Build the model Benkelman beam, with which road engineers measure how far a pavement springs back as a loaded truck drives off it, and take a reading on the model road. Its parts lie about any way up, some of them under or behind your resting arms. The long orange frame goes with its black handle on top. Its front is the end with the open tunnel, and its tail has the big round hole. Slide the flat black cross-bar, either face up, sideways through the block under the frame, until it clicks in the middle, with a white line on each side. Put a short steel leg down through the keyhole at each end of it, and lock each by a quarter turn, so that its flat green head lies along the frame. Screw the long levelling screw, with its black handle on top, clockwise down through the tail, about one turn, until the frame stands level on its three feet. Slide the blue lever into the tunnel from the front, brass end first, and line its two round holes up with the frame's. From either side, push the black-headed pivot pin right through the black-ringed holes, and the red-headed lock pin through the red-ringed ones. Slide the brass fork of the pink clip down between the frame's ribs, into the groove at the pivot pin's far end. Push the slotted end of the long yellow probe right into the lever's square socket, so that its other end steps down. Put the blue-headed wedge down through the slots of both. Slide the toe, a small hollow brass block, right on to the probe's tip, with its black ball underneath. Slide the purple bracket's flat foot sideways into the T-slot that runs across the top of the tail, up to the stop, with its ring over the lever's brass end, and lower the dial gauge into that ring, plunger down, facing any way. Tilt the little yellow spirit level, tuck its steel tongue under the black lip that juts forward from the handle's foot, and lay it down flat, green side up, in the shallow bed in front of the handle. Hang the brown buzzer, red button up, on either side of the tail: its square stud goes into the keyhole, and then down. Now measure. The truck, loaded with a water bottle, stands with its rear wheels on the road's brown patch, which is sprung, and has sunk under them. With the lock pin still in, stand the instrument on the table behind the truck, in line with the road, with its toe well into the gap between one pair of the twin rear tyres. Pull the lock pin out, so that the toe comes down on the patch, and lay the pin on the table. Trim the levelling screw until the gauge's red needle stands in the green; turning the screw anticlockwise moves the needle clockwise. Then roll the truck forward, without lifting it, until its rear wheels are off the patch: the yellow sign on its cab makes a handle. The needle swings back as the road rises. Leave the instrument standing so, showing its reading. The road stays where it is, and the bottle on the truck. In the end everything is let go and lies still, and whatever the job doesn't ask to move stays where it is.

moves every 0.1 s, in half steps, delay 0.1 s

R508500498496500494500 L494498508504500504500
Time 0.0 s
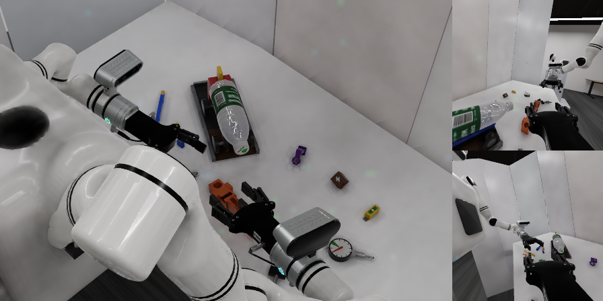C549 R501717416443513581582517555063e505679343 L485723441583519447449485415062e401680443

R516500493491500488500 L489498517510500507500
R531498486483498477500 L476494535523502519500
R545500480474498467500 L467492550533502526500
R561498477470498458494e505500476 L457490568542504532494
R565498473466496454494e520494469 L450492573544504538494e454480538
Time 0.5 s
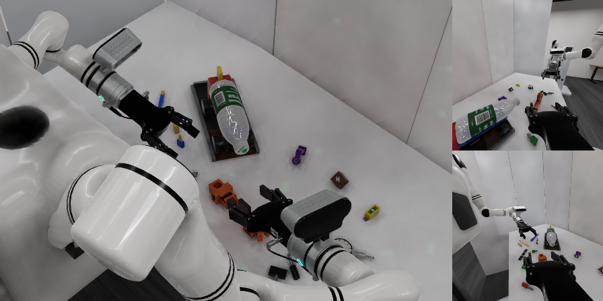C549 R510716413447537577584510553062e504679343 L480721449578540452450492414061e396680443

R579496470463496450493 L448488579548506538493e457470556
R580498468461494450500 L446488583548508538500
R579496470459490452495 L446488585546510542495
R579494470459488452500e572458492 L450484583544512542500
R579492472458486454495e576450496 L450482583542514542495
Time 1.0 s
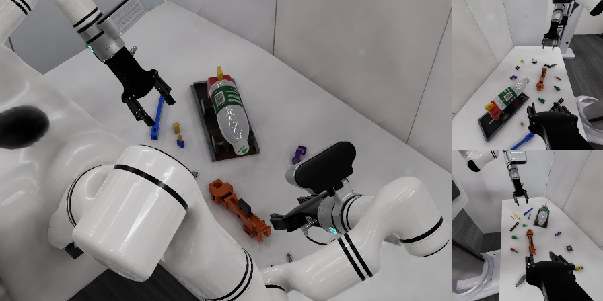C549 R528716406468578554582494558053e514675341 L468719468554579471445507417052e391672456

R585492470458488454500 L450482585542514544500
R583490472458488456495 L452480583540512542495
R575490472458488460500 L454480578536512540500
R555490481470490471500e543452518 L467484558526510531500
R538492490481494483500e532460502 L480488539517506519500
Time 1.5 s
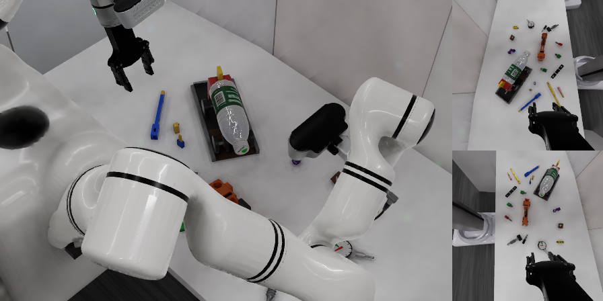C549 R546715398496598518571490569046e528663346 L456715487519598497433510427046e398659471

R522496493492498492500 L491494518509502510500e501478516
R508496502 L496498506e493486510
L498498504
hold
hold
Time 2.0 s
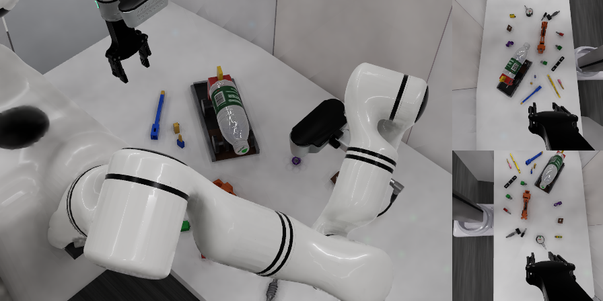C549 R550714397501599512570490571046e532659346 L454714491512599502431510429046e400655474

hold
L503510486500506500500
L506520470500512502500
L517540437502526504495
L524554415502536506495
L529562396500540506494e523528477
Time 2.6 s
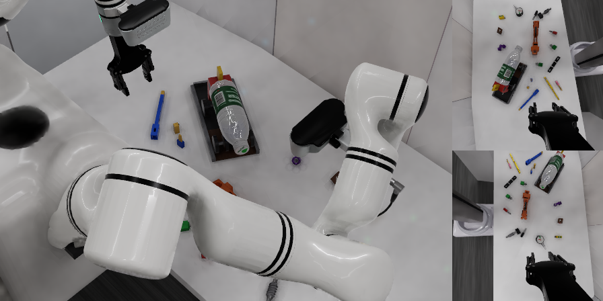C549 R550714397501599512570490571046e532659346 L455720482510599502422509438043e401659472

L529562398502540506500e527526477
L529560398500542506495
L533560396500542506500
L533558398500540506495
L531558398500540506500
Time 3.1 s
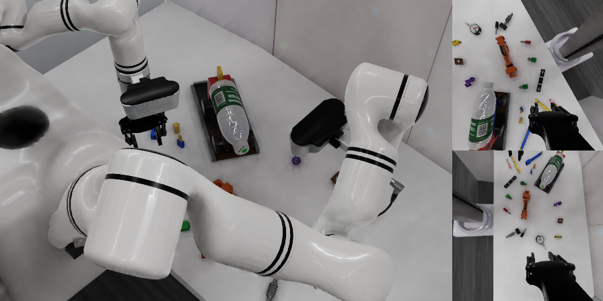C549 R550714397501599512570490571046e532659346 L462736457503600501404503471035e409666465

L524542427500530504500
L517526449498520502500
L509512480500508500500
L504504492
hold
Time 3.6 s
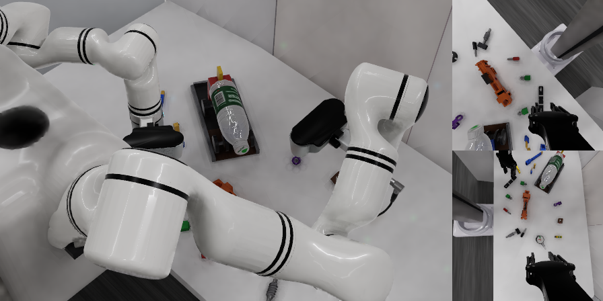C549 R550714397501599512570490571046e532659346 L465744443501600500401501490033e416669459

hold
hold
L502510498
L500518500
L498532502500502500494
L498542502500502500494
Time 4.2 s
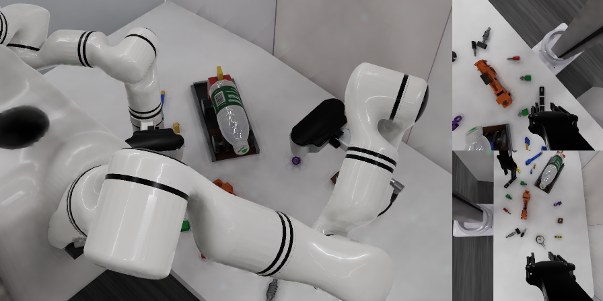C549 R550714397501599512570490571046e532659346 L466747443501600500401501490032e415670458

L498540500e500498502
L500532500e502496506
L500518504
L500510504
L498506502500500502495
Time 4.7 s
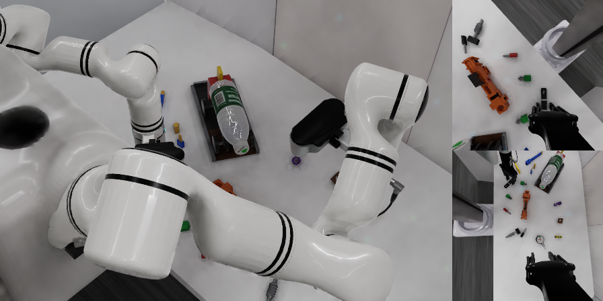C549 R550714397501599512570490571046e532659346 L466754443501600500400501490027e415670458

L498504502500500502495
L500502500500500500491
L500502500500500500493e505490512
L500502500500500500479e505490512
L500500504502500500482
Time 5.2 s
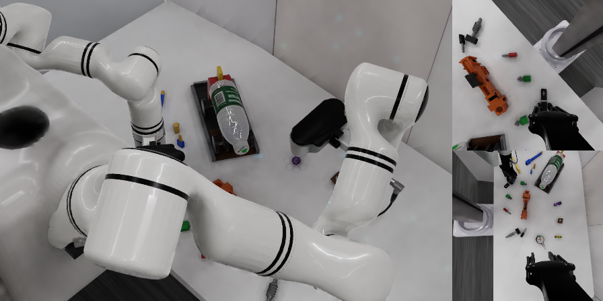C549 R550714397501599512570490571046e532659346 L466755443501600500400501490016e415669458

L500500502500500500485
L500500498498500500485
L498502498500500500485
hold
hold
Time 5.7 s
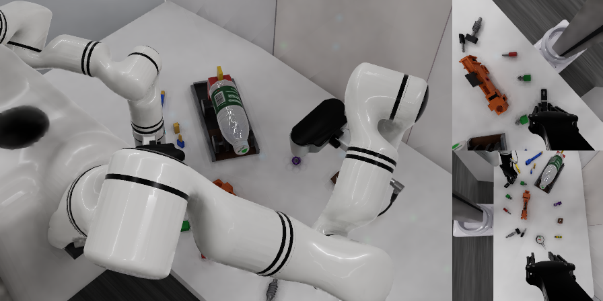C549 R550714397501599512570490571046e532659346 L466755443501600500400501490015e415669459

hold
hold
R488498507504496502500 L500492500
R477496513506494506500 L500484500
R449496529515488513495 L504466500500498498490
R426494542519482521495e495508486 L506450500498496498490
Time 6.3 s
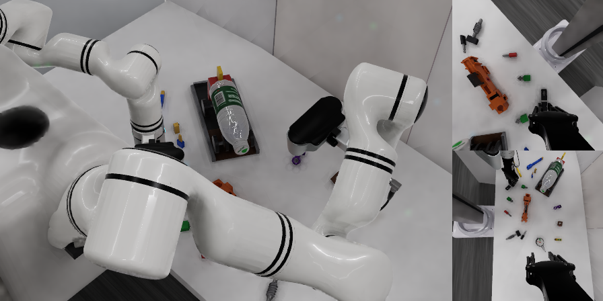C549 R547713400498599516568489573045e531659346 L466753443501600501400501490015e415669460

R414494549523482523493e493510484 L528446493493480484490
R418490548525482521500 L549448487491466472490
R416492546525482521495 L561452485484456465490
R413490551527482523500 L571454482478450459490
R413490551527482521495 L573454480472448459490
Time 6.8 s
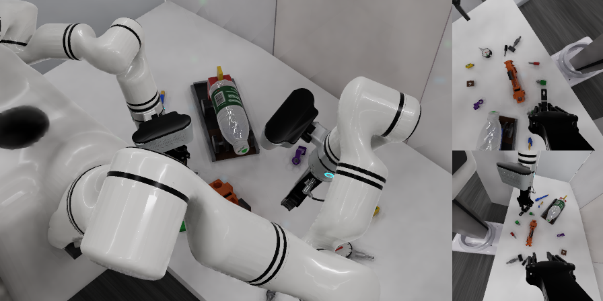C549 R526711412477591535557484581037e528664344 L477740440523597494409519463015e409670459

R413490551527482521500 L575454478470450460490
R424504546523486517500 L575454476466452462490e454528462
R436516541517492513500 L573454476462454462490e458526458
R457522528508496508500 L555464485470468471490
R477522519 L537474488479478481490
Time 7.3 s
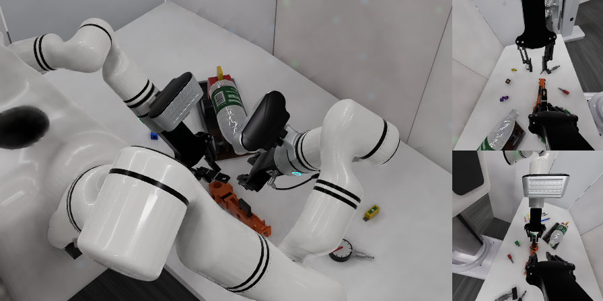C549 R508711424460579547549475583033e520671344 L496728436558580486442528423015e398677451

R492516508 L520486493487488491490
R496506502e502500494 L506494498496496496490e496498502
Re504498494 Le498496508
hold
hold
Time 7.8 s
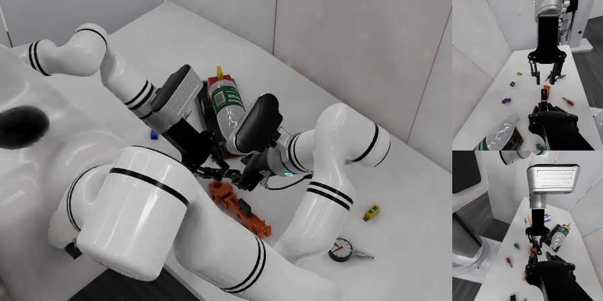C549 R506713425459578548549475583033e518672345 L499726435564576485450525417015e395678448

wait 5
R496508504
R493516510
R483526517498500500494
R479532523498500498494
R479530523
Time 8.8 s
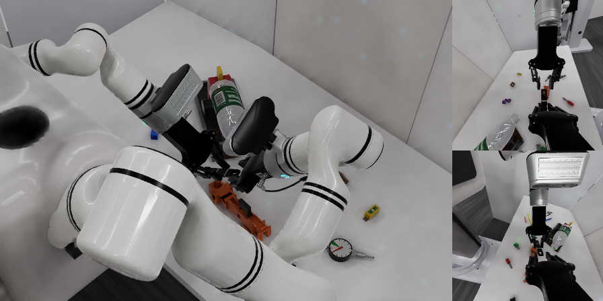C549 R505718427460579547550476583030e517673345 L499726434564575485450526417015e395678448

R483524521
R489516513e504498494
R492510508e509496489
R500504502502502500495
R500502502500502500495
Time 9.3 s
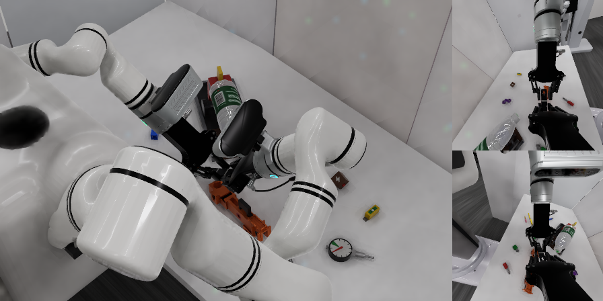C549 R502722431460579547549475583027e516673346 L499726434564575485450526417015e395678448

R498502502500500502491
R498502502500500500493
R498500502500500500479e510494493
R496498502500500500482e510494495
R500498500500498500485
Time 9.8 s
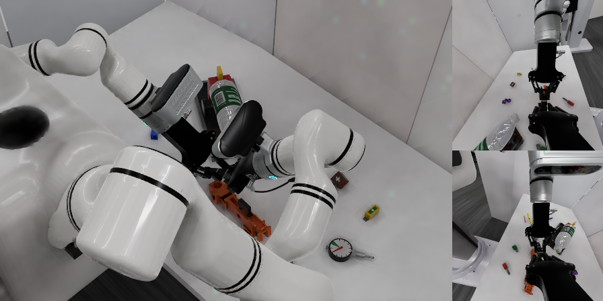C549 R502723431461579547550475583015e516673345 L499726434564575485450526417016e395678448

R498500500500498500485
R498500500500500500485
hold
hold
hold
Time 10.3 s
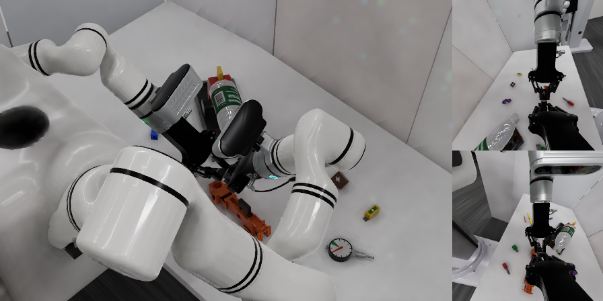C549 R502723431461579547550475583015e517673345 L499726434564575485450526417015e395678448

hold
L500502500500500500514
hold
L500500500
L498500500500500502496e499490520
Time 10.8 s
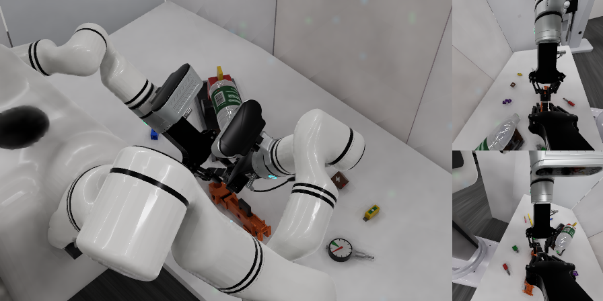C549 R501723431460579547549475583015e517673345 L499725435564575485450526417027e395678449

L494496500500500502494e495486526
L490490505500502500495
Re512492493 L482478503
Re512492493 L474468507
L474474507
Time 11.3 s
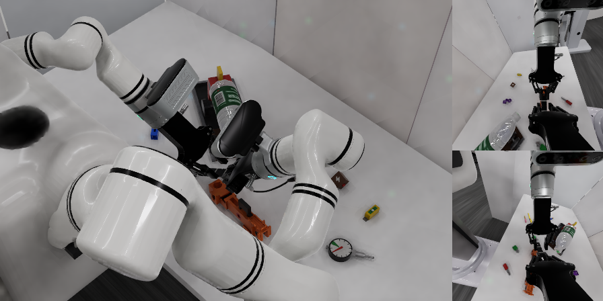C549 R501723431460579547550475583015e518672344 L497722435564575484450526418022e395676453

L480484507
R499504484502502506490 L498490502503506512500
R502506468503504510490 L514492497505514524500
R513512433503512518490 L532514494508524534507
R515514407505518524490 L540540494508530542507
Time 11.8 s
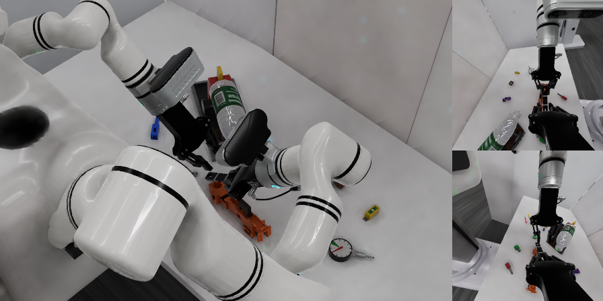C549 R502723427458576550553476582015e516673339 L496720436553583482441521422023e403671458

R520522389503522528490 L540566492506530542509
R518520387506520532490 L540582490502530538505
R518520387504518532490 L527574489501520526500
R516518387504518532490 L521552489501510516500
R516516393504518532490 L510526493500506508500
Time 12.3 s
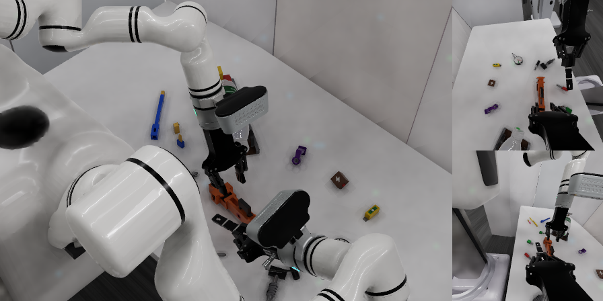C549 R506728400449560561569486571015e508674319 L503738435520595477421502439032e433659458

R516516393502516532490 L506504498
R514510423501512524490 L506496500
R513506449501508516490 L504498502e503486512
R509500480500504508490 L502498502e503486512
R506498494 L502496508
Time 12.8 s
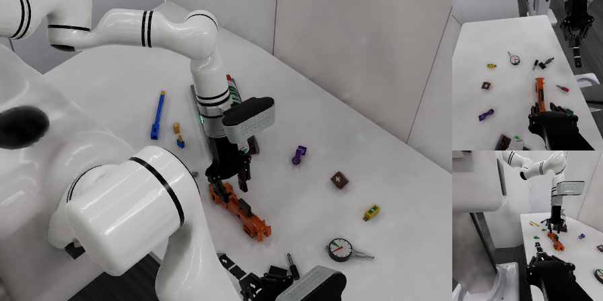C549 R509731381444547568577500564015e510671313 L504740434518596476420500441032e437657456

R504498500
hold
hold
hold
hold
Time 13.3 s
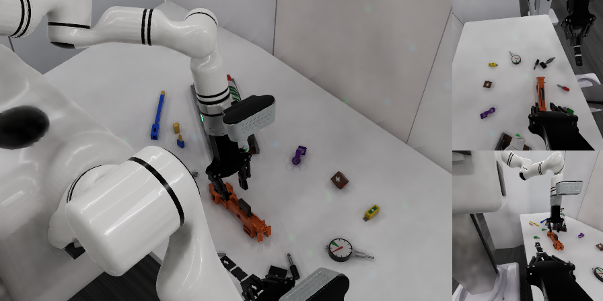C549 R509730380444547568577500563016e510670313 L504740434518596477420500440032e437656457

hold
hold
L502510498
L504520496
L503534490
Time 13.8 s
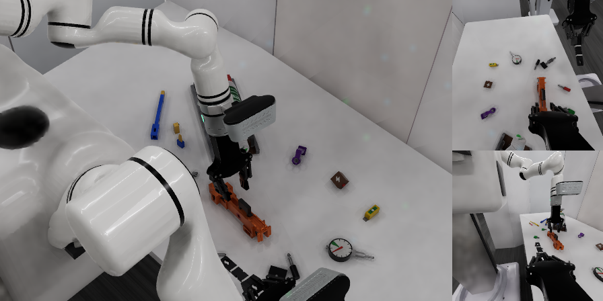C549 R510730380444547568577500563016e510670313 L505741434518596477420501440032e437657457

L505542486
L503538486
L503532488
L502522494e512494493
L500514494e508490500
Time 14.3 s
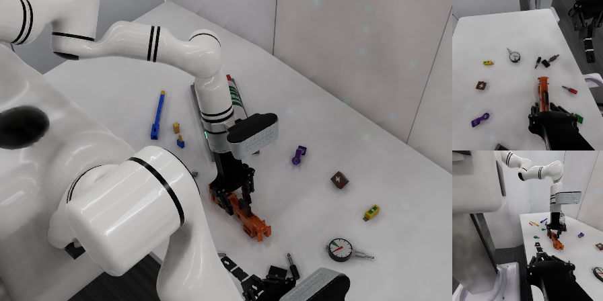C549 R510731380444547568578500563016e510670313 L506749432518596477420501440032e439658453

L502504500498500500493
L500502504500498500493
L500502502500498500489
L500504500500500500493
L498504500500500502476
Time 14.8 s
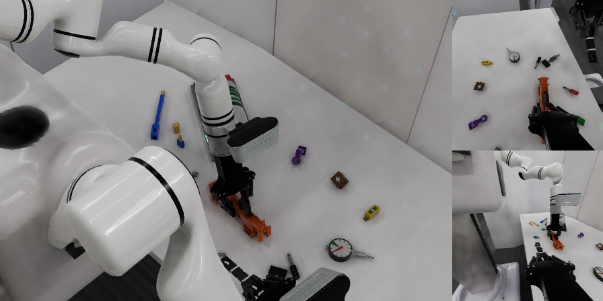C549 R510731380444547568578500563016e510670313 L506750432518595477420501440022e440657453

L500502498500500500480
L500500498500500500481
L498502500500500500481
L498502502500500500482
hold
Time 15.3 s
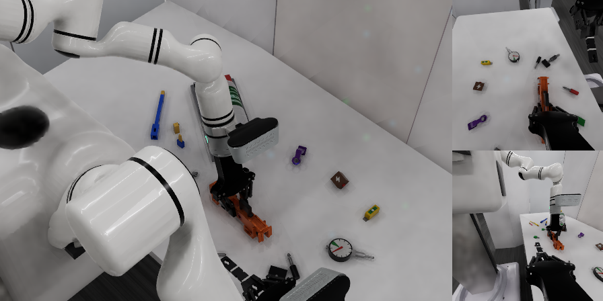C549 R510731380444547568578500563016e510670313 L506751431518595476420500440019e440657453

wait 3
R500500502 L500492500
R498500502 L500484500
R496502504 L502464498500504500490
R494502504 L500450498500508500490
R492502506 L497440490502526494490
R490504507 L493440484504542492490
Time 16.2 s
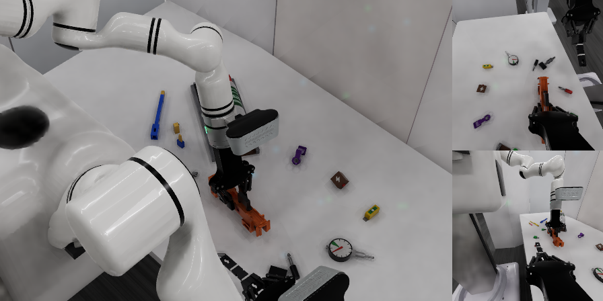C549 R509731381444548568578500563016e510670313 L506743431517596476417501445019e440655455

R488504509 L487448479503556490490
R488504509 L487454477503564488490e505470518
R490504507 L485466473503566488490e509474512
R490504507 L485472475505564488490
R490504507 L482480471505564490490
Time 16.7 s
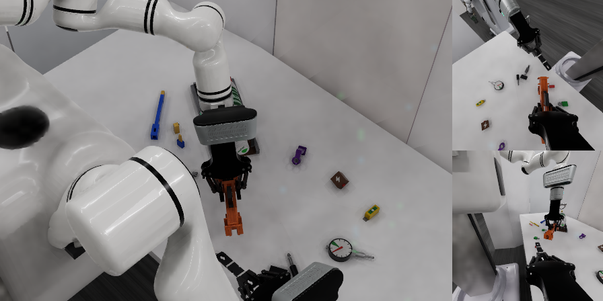C549 R508731383444547568578500563016e509671313 L502733425512595471401512497019e440649459

R490504509 L484486471503566490490
R490504509 L484496471503566490490
R490504509 L482504469503566490490
R486506509 L482512469503562490490
R485506513 L484518471503558490490
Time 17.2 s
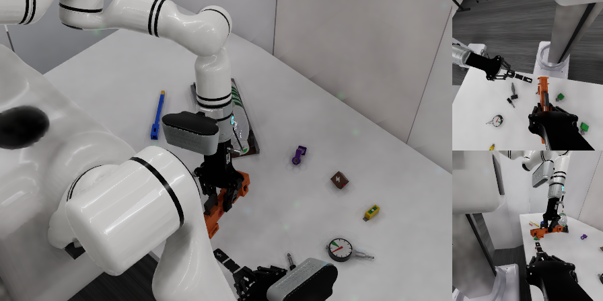C549 R506732385444548568578500563016e507672314 L497732419504595470419520555019e444647458

R479508521 L491516478504542492490
R477510525 L495510484502526496490
R479508521 L500504492500512498490
R485504515 L500500494
R492502506 L502498496
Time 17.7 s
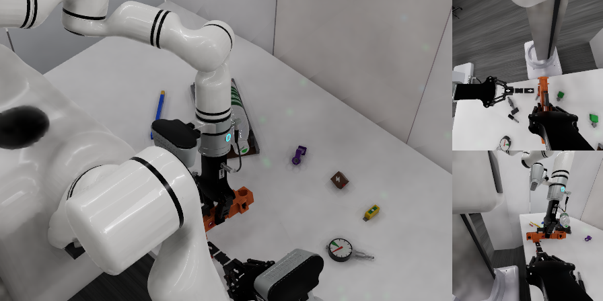C549 R502733390444548568577500563016e504674315 L495735416500596472438522575019e445648455

R496502502 L502498496
L502498496
L502498496
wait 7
R498502500500500498490
hold
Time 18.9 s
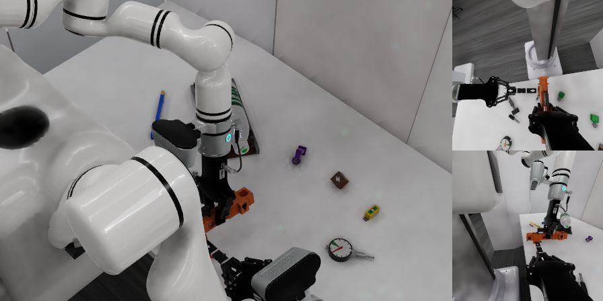C549 R501734390444548568578500563016e503675315 L495734415500596472438523575019e445648455

R496502504
R494502508
R493502510
R492502508
R489504513
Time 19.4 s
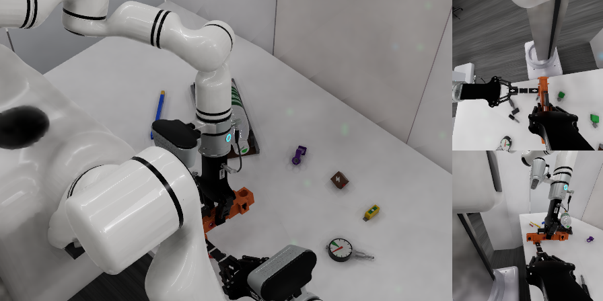C549 R500734392445548568578500563016e502675316 L495734415500596472438523575019e445648455

R487506517
R483506521
R481506523
R479508525
R479508525
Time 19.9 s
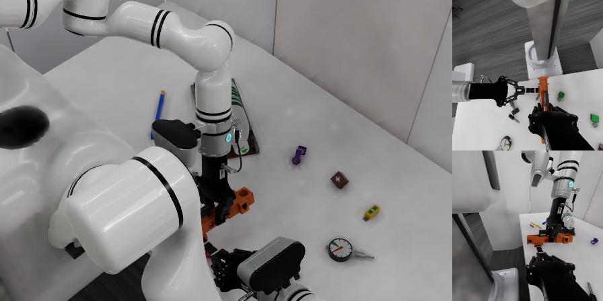C549 R496736396444548568577500563016e500677317 L495735415500596472438523575019e445648455

R479508525
R479506525
R483506521
R487504517
R491502511
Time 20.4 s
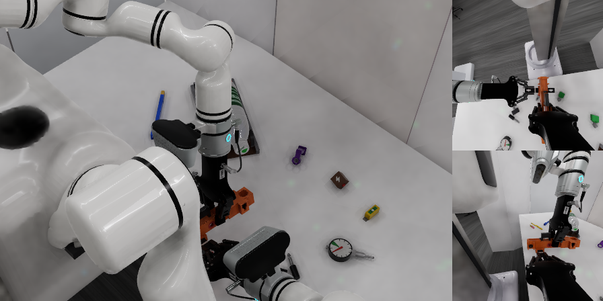C549 R491737402444548568577500563016e497679320 L495734415500596472438523575019e445648455

R494502506e506496494
R498500504e508496492
hold
hold
hold
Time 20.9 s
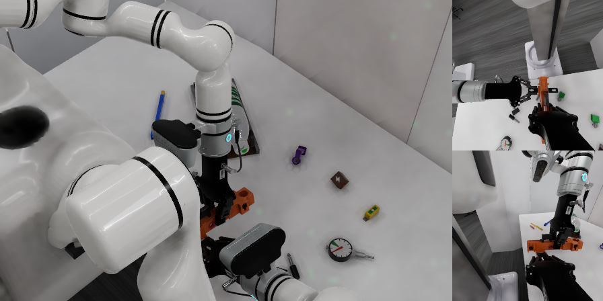C549 R490738403444548568578500563016e497678319 L495734415500596471438523575019e445648455

hold
R502500498
hold
R502500498
R502500498
R502500498
Re510494491
Re510494491
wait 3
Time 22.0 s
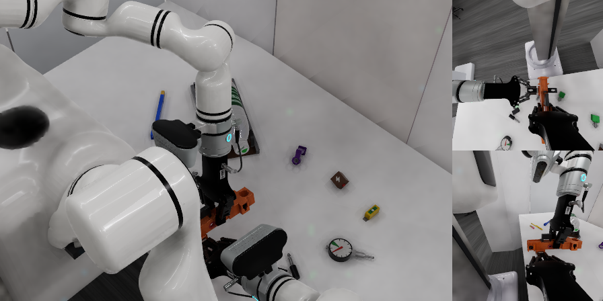C549 R491738403445548568578500563016e498678318 L495734415501596471438523575019e445648455

hold
R500500500500498500514
hold
R502498498500500500505
hold
R504496494
